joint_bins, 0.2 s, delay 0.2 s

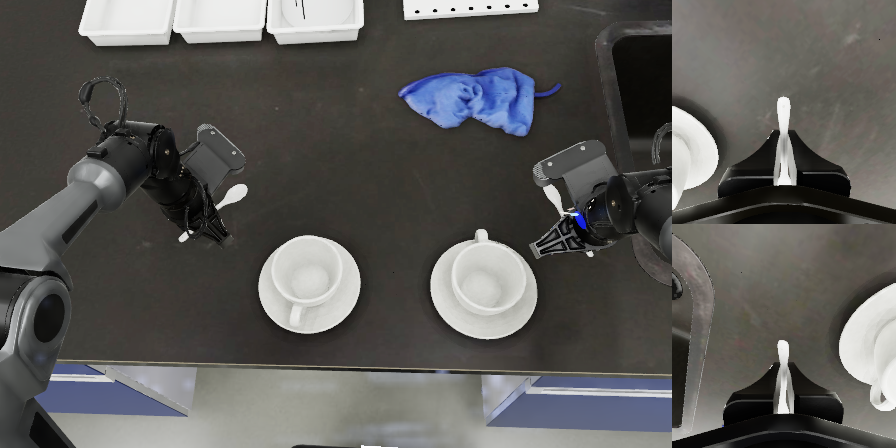R joints 9 105 -60 -1 33 -17, 375 -259 81, 27 1 -96, -42 90 -11, 6. L joints -5 110 -74 2 52 36, 379 267 87, 10 -1 -99, 67 74 6, 6. Camera 13 -7 853, 43 9 -90, 6 -100 -7

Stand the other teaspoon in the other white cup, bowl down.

143 125 120 114 144 93 0 107 124 127 148 138 151 0
